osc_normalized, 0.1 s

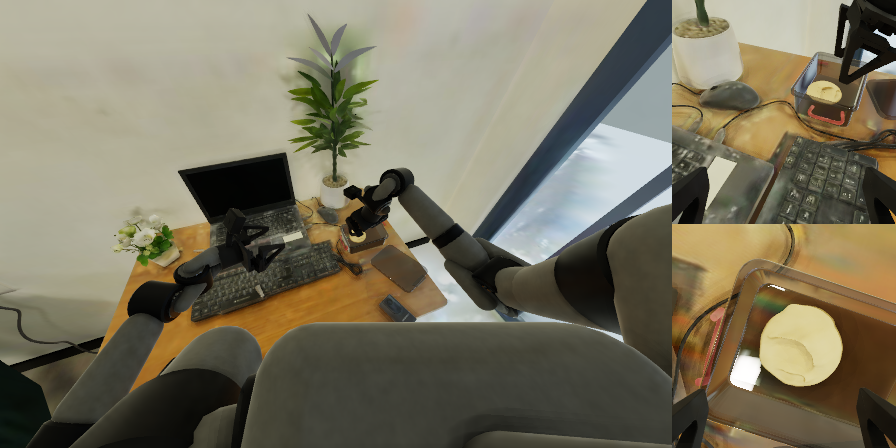R 515 -24 94, 28 22 -93, 62 -78 0, 76. L 407 226 169, 66 -71 -26, -73 -68 0, 80. Base. Camera 64 58 576, 70 0 -72, 0 -100 0

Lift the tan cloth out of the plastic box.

[-0.012, 0.042, -0.037, 0.024, 0.030, 0.034, -0.71, 0.001, -0.007, -0.001, -0.005, 0.003, -0.004, -0.78, 0.000, 0.000, 0.000]
